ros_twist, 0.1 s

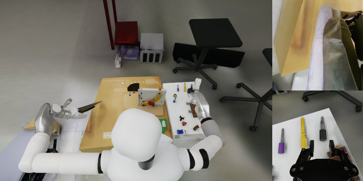R 638 -465 58, 77 -21 -60, -29 -96 -4, 33. L 384 417 113, 19 -48 -86, 19 -84 51, 70. Camera -160 33 1250, 56 -1 -83, -4 -100 -1

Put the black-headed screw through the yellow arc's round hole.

right_twist: {linear: {x: 0.018, y: -0.014, z: -0.001}, angular: {x: -0.02, y: 0.02, z: -0.01}}
right_gripper: {position: 0.033}
left_twist: {linear: {x: 0.000, y: 0.000, z: 0.000}, angular: {x: 0.00, y: 0.00, z: 0.00}}
left_gripper: {position: 0.070}
